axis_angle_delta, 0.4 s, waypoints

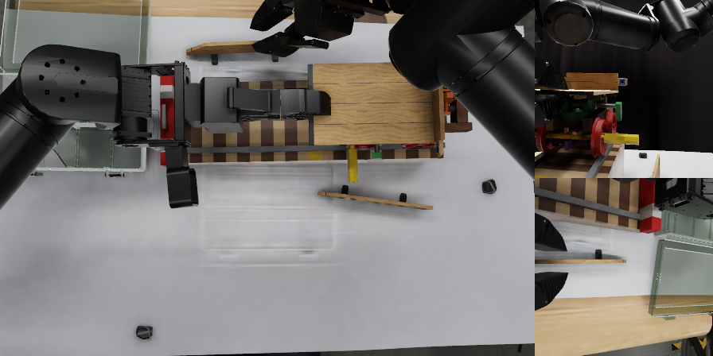R 536 -59 66, -3 52 -85, 100 7 0, 22. L 421 -120 143, 0 -99 12, 1 -12 -99, 4. Camera 295 -1 699, 7 -10 -99, -1 -100 9

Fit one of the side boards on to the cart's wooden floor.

right position: -0.3 1.8 -3.3; rotation: -0.99 -0.06 -0.08 0.4; gripper: 2.3
left position: 0.0 0.0 0.0; gripper: 0.0
